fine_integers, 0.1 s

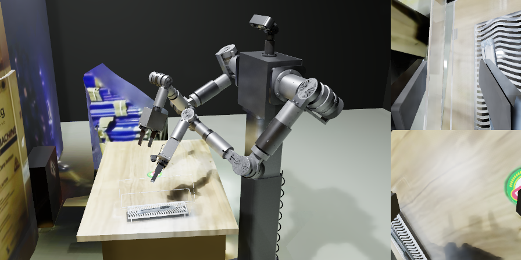R 578 -68 178, 42 18 -89, -65 -63 -44, 79. L 616 241 154, 62 41 -67, -11 -80 -59, 33. Camera 942 1617 867, -32 -88 -34, -94 34 0
57753,-6769,17775,-25134,11209,-4534,7889,61586,24091,15353,-24191,4044,-7946,3305

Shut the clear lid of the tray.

57764,-6772,17785,-25148,11200,-4535,7978,61369,23178,14100,-23930,4374,-7778,3260
